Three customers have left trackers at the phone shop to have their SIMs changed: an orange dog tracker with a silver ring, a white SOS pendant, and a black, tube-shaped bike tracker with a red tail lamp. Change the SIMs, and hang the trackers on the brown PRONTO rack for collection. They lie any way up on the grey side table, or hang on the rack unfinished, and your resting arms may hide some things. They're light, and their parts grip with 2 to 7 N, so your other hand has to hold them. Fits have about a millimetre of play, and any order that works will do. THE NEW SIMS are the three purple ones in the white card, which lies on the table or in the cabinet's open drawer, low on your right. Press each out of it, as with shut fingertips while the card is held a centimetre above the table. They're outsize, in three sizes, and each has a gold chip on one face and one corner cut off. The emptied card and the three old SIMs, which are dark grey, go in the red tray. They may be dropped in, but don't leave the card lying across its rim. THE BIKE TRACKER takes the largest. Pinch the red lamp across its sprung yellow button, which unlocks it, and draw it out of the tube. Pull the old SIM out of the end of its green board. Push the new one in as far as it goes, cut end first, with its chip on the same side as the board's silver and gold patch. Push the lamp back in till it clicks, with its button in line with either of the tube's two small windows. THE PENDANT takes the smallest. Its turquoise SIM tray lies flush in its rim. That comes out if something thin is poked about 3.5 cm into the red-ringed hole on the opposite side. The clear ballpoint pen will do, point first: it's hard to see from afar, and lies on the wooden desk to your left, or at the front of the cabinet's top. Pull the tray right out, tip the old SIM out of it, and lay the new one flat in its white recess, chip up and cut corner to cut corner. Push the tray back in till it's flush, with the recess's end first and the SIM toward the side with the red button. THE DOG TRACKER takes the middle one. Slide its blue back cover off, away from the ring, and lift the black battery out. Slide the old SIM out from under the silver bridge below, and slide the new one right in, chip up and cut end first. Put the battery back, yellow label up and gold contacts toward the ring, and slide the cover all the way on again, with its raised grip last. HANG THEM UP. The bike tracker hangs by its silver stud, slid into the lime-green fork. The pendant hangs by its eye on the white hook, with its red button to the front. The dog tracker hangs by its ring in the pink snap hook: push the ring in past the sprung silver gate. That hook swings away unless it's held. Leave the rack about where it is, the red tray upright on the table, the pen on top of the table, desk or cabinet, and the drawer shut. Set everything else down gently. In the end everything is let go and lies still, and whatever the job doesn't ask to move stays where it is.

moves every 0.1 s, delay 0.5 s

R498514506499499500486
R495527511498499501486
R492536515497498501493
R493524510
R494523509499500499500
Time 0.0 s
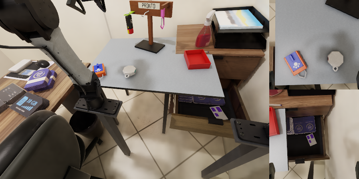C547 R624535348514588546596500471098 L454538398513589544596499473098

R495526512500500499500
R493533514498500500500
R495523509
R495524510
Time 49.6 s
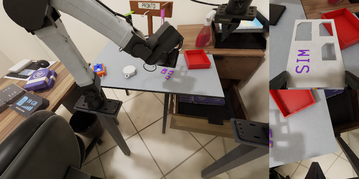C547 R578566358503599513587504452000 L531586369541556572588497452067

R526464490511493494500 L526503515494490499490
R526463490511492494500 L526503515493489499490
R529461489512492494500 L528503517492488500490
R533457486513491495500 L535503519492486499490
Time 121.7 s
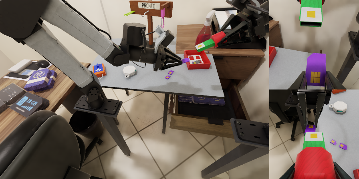C547 R563562346417556504506503600040 L536577346596525490492492401024

L501490503503499497500
L500497502
hold
hold
hold
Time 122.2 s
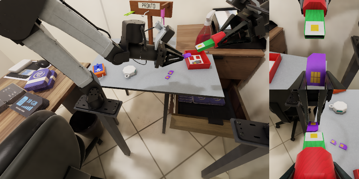C547 R563562346417556504506503600040 L537572348598521493494497400024

hold
L503499500498499500500
L506498500497497501500
L506498499497497501500
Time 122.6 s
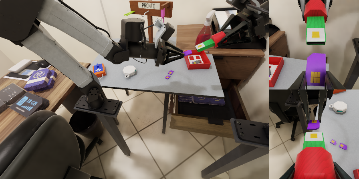C547 R563562346417556504506503600040 L538570348598519494494499400024

L507499499496497502500
L507502497495497503500
L506502497495498502500
L504504497496498502500
L503506497496499503500
L502506496496500503500
L502506495497501502500
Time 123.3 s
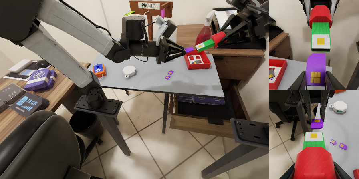C547 R563562346417556504506503600040 L539568350598518498498500400024

L502506495497501502500
L501506496497501502500
L501505498
L500504498
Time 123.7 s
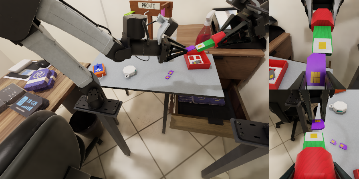C547 R563562346417556504506503600040 L540567350598518500501498400024

L500503499
hold
hold
hold
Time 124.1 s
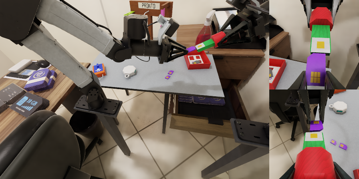C547 R563562346417556504506503600040 L541568349598519499500496400024

hold
L502500499
L505499498
L507498497
L508495498
L506496499
L503497500
L501499501
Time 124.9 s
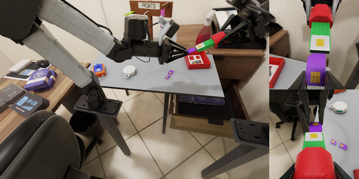C547 R563562346417556504506503600040 L541569349598520499500495400024

L501499501
hold
L501498501
hold
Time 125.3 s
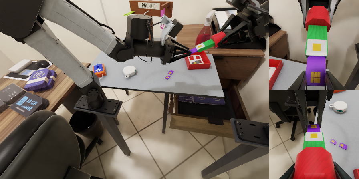C547 R563562346417556504506503600040 L543568348598520498499495400024

hold
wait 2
L504498499
L506497499
L508496499
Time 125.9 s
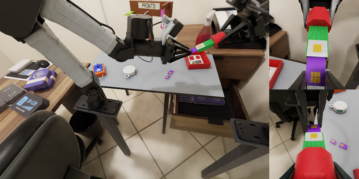C547 R563562346417556504506503600040 L543568348598520499500495400024

L508496500501500501500
L509494500
R498497500 L510492499
R498497500 L507493499
R498498500 L504496499
R498498500 L502497499
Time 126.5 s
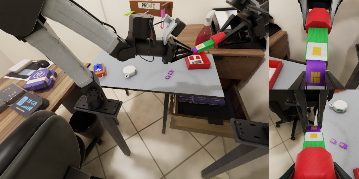C547 R564562346418557504507503600040 L545568348598521499500495400024

R498498500 L502497499
R499499500 L502497499
L502498499
L501498499
